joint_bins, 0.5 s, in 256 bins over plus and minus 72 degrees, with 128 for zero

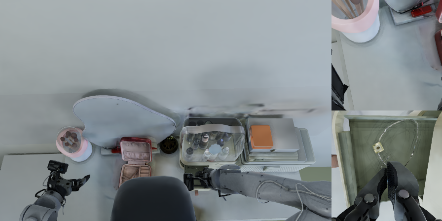R joints -145 32 118 -124 -39 -9 25, 333 -188 109, 24 36 -90, 97 -2 25, 0. L joints 109 -81 -123 -133 51 -30 -61, 353 347 202, 78 -21 -59, -25 -97 1, 121. Camera 76 -31 1299, 45 -1 -89, -3 -100 0

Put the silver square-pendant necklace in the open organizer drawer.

123 131 129 130 127 133 128 0 128 128 128 128 128 128 128 255
